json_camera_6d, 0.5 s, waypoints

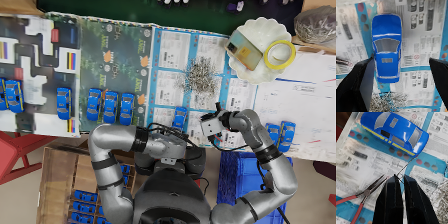R 128 23 742, -58 -1 82, -28 -93 -22, 5. L 17 71 747, -1 -17 98, -98 -21 -5, 60. Camera 804, 0 18 -98
{"right": {"position": [0.128, 0.023, 0.742], "rotation": [-0.767, 0.357, -0.533, -0.285, -0.934, -0.216], "gripper": 0.005}, "left": {"position": [0.017, 0.071, 0.747], "rotation": [-0.220, 0.961, 0.167, -0.975, -0.214, -0.051], "gripper": 0.060}}

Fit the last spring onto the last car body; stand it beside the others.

{"right": {"position": [0.128, 0.019, 0.729], "rotation": [-0.703, 0.334, -0.628, -0.234, -0.942, -0.238], "gripper": 0.000}, "left": {"position": [0.028, 0.069, 0.748], "rotation": [-0.205, 0.965, 0.161, -0.979, -0.201, -0.038], "gripper": 0.061}}
